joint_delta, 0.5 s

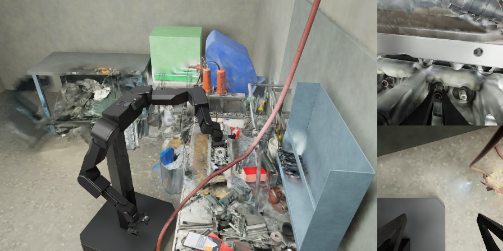R joints 23 8 -3 -79 -7 4 30, 313 -271 -328, 44 0 -90, 0 -100 0, 99. L joints 92 -17 -103 76 112 82 -59, 663 149 112, 14 22 -97, 39 -91 -15, 11. Torso joints 12. Base. Camera 983 -1187 1214, -30 77 -56, 93 37 0

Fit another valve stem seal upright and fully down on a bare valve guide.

L506500497500502498496513 B500500499
